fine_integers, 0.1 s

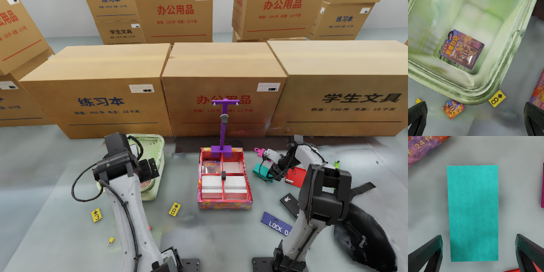R 382 -261 65, 22 27 -94, 79 -62 1, 76. L 249 312 275, 42 17 -89, 39 -92 1, 97. Camera -71 69 822, 68 1 -73, -1 -100 -2
38207,-26136,6509,-26560,-12939,-4791,7602,24851,31239,27484,-29139,-5966,-7065,9721

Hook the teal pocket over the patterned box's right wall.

38480,-25330,4446,-26590,-12984,-4719,7528,24851,31239,27484,-29139,-5966,-7065,9816
